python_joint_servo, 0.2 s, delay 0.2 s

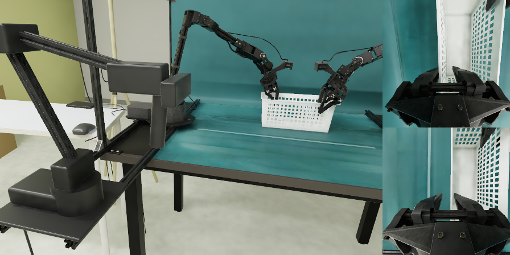R joints -13 -13 45 12 30 -24, 59 -130 108, 0 48 -88, 100 1 0, 30. L joints 28 14 15 -20 39 41, 183 30 94, -1 -45 -90, -100 0 1, 31. Camera -1054 121 398, 91 22 -35, 24 -97 1
right.servo_j([-0.226, -0.221, 0.780, 0.214, 0.531, -0.411])
right.gripper.move(0.030)
left.servo_j([0.497, 0.242, 0.260, -0.344, 0.687, 0.710])
left.gripper.move(0.031)

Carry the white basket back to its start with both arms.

right.servo_j([-0.244, -0.225, 0.768, 0.226, 0.548, -0.438])
right.gripper.move(0.025)
left.servo_j([0.511, 0.241, 0.238, -0.341, 0.713, 0.715])
left.gripper.move(0.025)
